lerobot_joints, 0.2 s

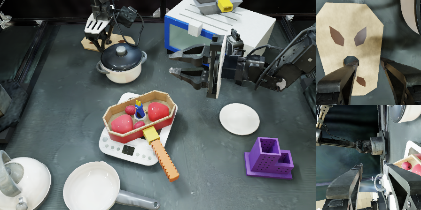R joints 10 8 54 34 -63 77, 19 -21 159, 32 94 -8, -6 -7 -100, 33. L joints 44 19 19 0 51 56, 273 196 14, -1 0 -100, -98 22 1, 36. Camera -425 2 559, 63 2 -77, 1 -100 -2
{"right_j1.pos": 10.2, "right_j2.pos": 8.5, "right_j3.pos": 54.1, "right_j4.pos": 33.8, "right_j5.pos": -62.6, "right_j6.pos": 77.4, "right_grip.pos": 53, "left_j1.pos": 44.1, "left_j2.pos": 19.0, "left_j3.pos": 18.6, "left_j4.pos": 0.3, "left_j5.pos": 51.2, "left_j6.pos": 55.8, "left_grip.pos": 57}

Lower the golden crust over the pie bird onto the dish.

{"right_j1.pos": 10.2, "right_j2.pos": 8.5, "right_j3.pos": 54.1, "right_j4.pos": 33.8, "right_j5.pos": -62.6, "right_j6.pos": 77.4, "right_grip.pos": 50, "left_j1.pos": 44.7, "left_j2.pos": 16.6, "left_j3.pos": 16.4, "left_j4.pos": 0.4, "left_j5.pos": 55.3, "left_j6.pos": 56.2, "left_grip.pos": 34}
